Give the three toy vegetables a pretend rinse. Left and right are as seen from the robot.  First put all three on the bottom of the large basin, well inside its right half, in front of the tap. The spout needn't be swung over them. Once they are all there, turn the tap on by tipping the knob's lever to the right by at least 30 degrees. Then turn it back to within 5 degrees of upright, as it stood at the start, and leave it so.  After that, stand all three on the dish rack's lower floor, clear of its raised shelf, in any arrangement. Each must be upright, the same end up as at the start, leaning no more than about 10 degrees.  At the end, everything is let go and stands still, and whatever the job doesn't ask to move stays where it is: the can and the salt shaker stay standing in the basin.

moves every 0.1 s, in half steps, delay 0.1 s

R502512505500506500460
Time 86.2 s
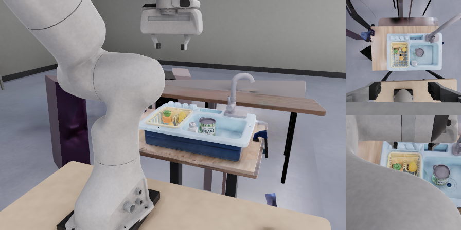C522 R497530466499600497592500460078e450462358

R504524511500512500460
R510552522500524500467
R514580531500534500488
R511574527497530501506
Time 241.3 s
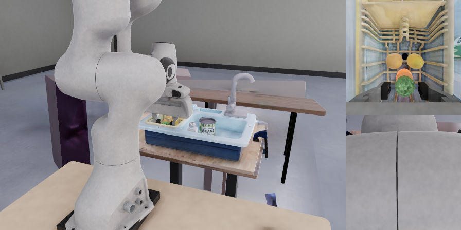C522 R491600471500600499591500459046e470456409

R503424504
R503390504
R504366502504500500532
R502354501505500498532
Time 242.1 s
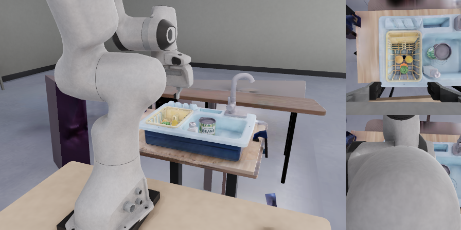C522 R491571471500600500591500459077e460455379

R501502503
R501510503
R501512503
R501512503
R501512503
R501512503
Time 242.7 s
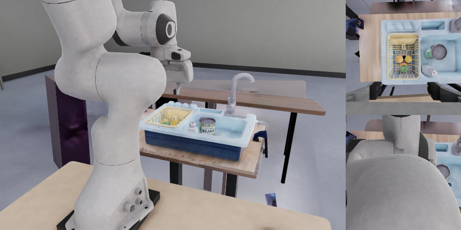C522 R491569471500600500591500459077e459456375

R502508505
R501504507
R501500507
R501498507
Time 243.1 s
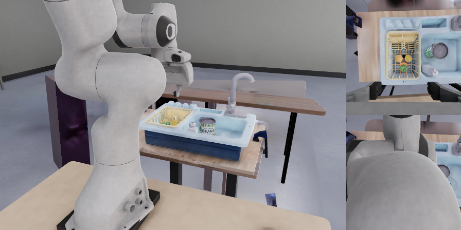C522 R491571470500600499591500458077e459455377

R502496505
R500496504
hold
hold
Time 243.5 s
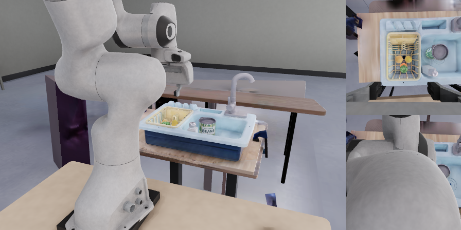C522 R491570471500600500591500459077e459455377

hold
hold
hold
hold
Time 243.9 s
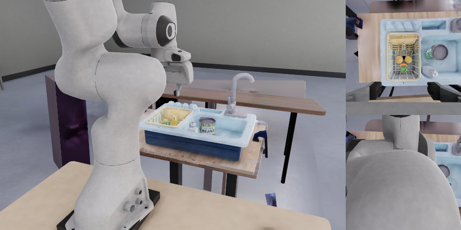C522 R491570471500600500591500459077e459455377

hold
hold
hold
hold
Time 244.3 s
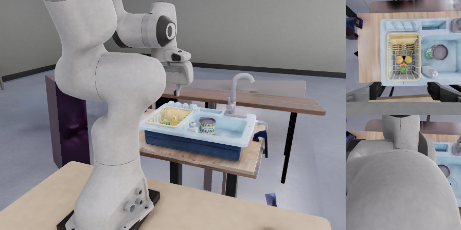C522 R491570471500600500591500459077e459455377

hold
hold
hold
hold
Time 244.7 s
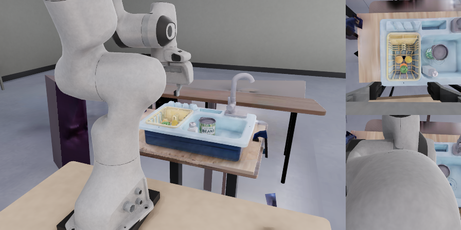C522 R491570471500600500591500459077e459455377

done
